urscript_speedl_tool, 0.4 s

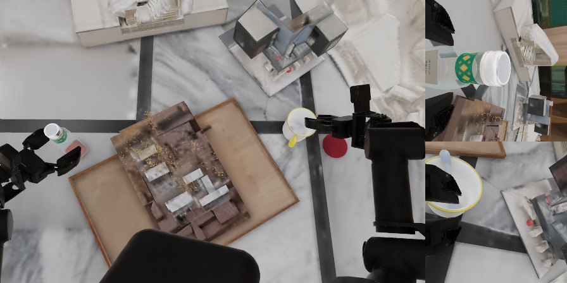R 401 945 386, -38 80 47, 92 26 30, 24. L -362 917 295, 53 40 74, 81 0 -58, 77. Camera 1020, 7 95 30, 100 -7 0

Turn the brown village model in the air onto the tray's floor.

speedl(in_tool([0.031, -0.003, -0.085, -0.02, 0.00, -0.01]), a=5) # right
rq_move(148) # right
speedl(in_tool([0.001, -0.002, -0.062, 0.00, 0.00, 0.00]), a=5) # left
rq_move(0) # left
